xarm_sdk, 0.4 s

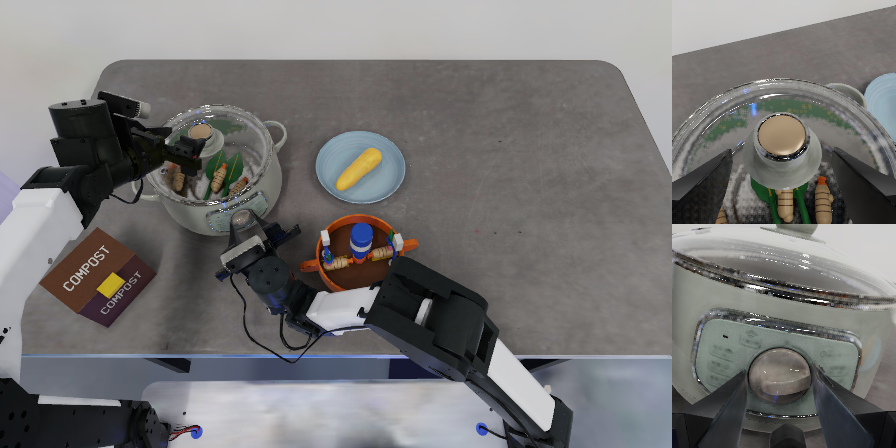R 356 172 87, 88 46 -12, 47 -86 17, 39. L 448 254 217, 78 -33 -53, -38 -92 1, 63. Camera -3 3 739, 47 0 -88, -2 -100 0
right.set_servo_cartesian([356.2, 171.6, 86.7, 124.5, -77.9, 83.6])
right.set_gripper_position(377)
left.set_servo_cartesian([447.6, 253.7, 217.4, 178.9, -58.2, -21.6])
left.set_gripper_position(604)

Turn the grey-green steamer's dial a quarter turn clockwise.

right.set_servo_cartesian([355.1, 171.7, 85.7, 193.1, -82.7, 14.4])
right.set_gripper_position(311)
left.set_servo_cartesian([447.7, 253.8, 217.4, 178.9, -58.2, -21.6])
left.set_gripper_position(618)
